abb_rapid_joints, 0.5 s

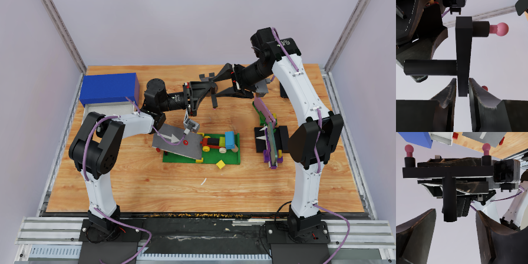R joints 17 116 125 -79 -41 99, 378 -43 292, 5 71 -71, -96 -17 -24, 49. L joints -25 109 62 49 57 105, 415 -21 252, 15 -99 2, 28 2 -96, 12. Camera -196 -4 958, 52 2 -85, 1 -100 -2
T_ROB_R: MoveAbsJ [16.8,116.4,125.5,-78.8,-41.3,99.4], vmax, fine, tool0;
T_ROB_R: g_MoveTo 48.7;
T_ROB_L: MoveAbsJ [-24.8,109.0,61.9,49.1,56.5,104.8], vmax, fine, tool0;
T_ROB_L: g_MoveTo 11.7;

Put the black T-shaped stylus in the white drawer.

T_ROB_R: MoveAbsJ [6.8,111.1,123.5,-84.6,-45.9,85.1], vmax, fine, tool0;
T_ROB_R: g_MoveTo 89.2;
T_ROB_L: MoveAbsJ [-24.7,108.8,61.6,49.1,56.5,104.7], vmax, fine, tool0;
T_ROB_L: g_MoveTo 0.0;
